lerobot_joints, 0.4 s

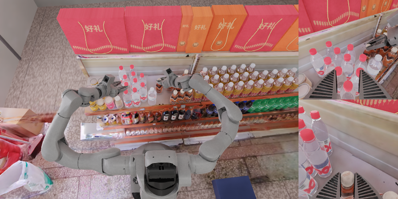R joints 2 -50 -62 -105 105 -59 -31, 657 -37 165, 58 41 -71, 58 -82 0, 31. L joints 38 85 -6 -122 -116 74 10, 519 216 307, 63 -44 -64, -57 -82 0, 52. Camera -140 42 1267, 50 0 -87, -1 -100 -1
{"right_j1.pos": 2.3, "right_j2.pos": -49.6, "right_j3.pos": -61.5, "right_j4.pos": -104.8, "right_j5.pos": 105.1, "right_j6.pos": -58.9, "right_j7.pos": -31.2, "right_grip.pos": 26, "left_j1.pos": 38.2, "left_j2.pos": 84.7, "left_j3.pos": -6.4, "left_j4.pos": -122.0, "left_j5.pos": -116.4, "left_j6.pos": 74.0, "left_j7.pos": 10.5, "left_grip.pos": 44}

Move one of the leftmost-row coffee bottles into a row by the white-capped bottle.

{"right_j1.pos": 1.3, "right_j2.pos": -49.7, "right_j3.pos": -62.0, "right_j4.pos": -105.1, "right_j5.pos": 103.6, "right_j6.pos": -57.9, "right_j7.pos": -30.9, "right_grip.pos": 17, "left_j1.pos": 38.2, "left_j2.pos": 84.7, "left_j3.pos": -6.4, "left_j4.pos": -122.0, "left_j5.pos": -116.4, "left_j6.pos": 74.0, "left_j7.pos": 10.5, "left_grip.pos": 45}
